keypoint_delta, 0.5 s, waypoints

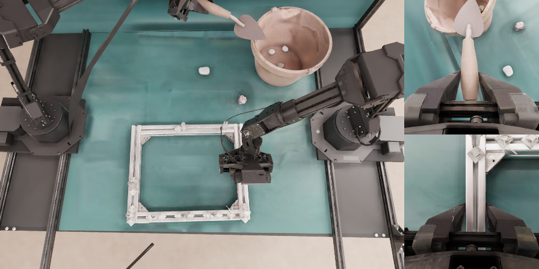R 135 873 133, 1 85 -52, -100 0 -2, 30. L 26 634 578, 66 75 0, -41 37 -83, 26. Camera 895, 1 95 31, 100 -1 0

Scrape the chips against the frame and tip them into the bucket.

R500500499469500500529500501 L399583510507491494484515488
